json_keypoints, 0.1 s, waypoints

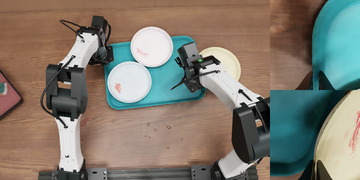R 349 -211 81, 23 -33 -92, 46 -80 40, 4. L 462 169 26, 7 -4 -100, 9 -99 4, 8. Camera 25 33 923, 33 1 -94, -3 -100 -2
{"right": {"points": [321.7, -172.1, 191.0, 343.6, -201.7, 76.2, 354.7, -220.9, 85.8]}, "left": {"points": [453.8, 173.6, 145.2, 463.7, 155.5, 26.2, 461.1, 183.2, 25.0]}}

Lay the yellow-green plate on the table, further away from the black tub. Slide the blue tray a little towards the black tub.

{"right": {"points": [325.6, -239.6, 182.6, 342.8, -271.8, 67.8, 352.1, -287.7, 75.4]}, "left": {"points": [451.4, 192.4, 146.3, 461.4, 184.1, 26.6, 459.5, 204.0, 26.7]}}
